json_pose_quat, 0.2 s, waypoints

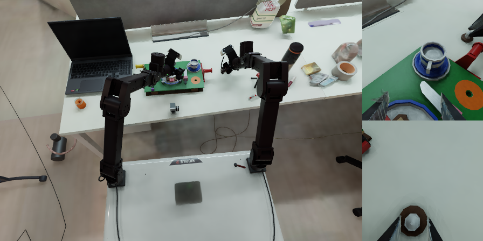R 557 -282 33, 57 32 -76, 51 -86 2, 29. L 536 -16 85, 59 -65 -48, -74 -68 2, 61. Camera -198 31 886, 46 -3 -89, -10 -100 -2
{"right": {"position": [0.557, -0.282, 0.033], "rotation": [0.080, -0.904, -0.253, -0.336], "gripper": 0.029}, "left": {"position": [0.536, -0.016, 0.085], "rotation": [0.211, 0.790, -0.342, 0.463], "gripper": 0.061}}

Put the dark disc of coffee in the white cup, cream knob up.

{"right": {"position": [0.557, -0.280, 0.030], "rotation": [0.086, -0.905, -0.251, -0.332], "gripper": 0.000}, "left": {"position": [0.531, 0.020, 0.102], "rotation": [0.184, 0.803, -0.282, 0.492], "gripper": 0.062}}
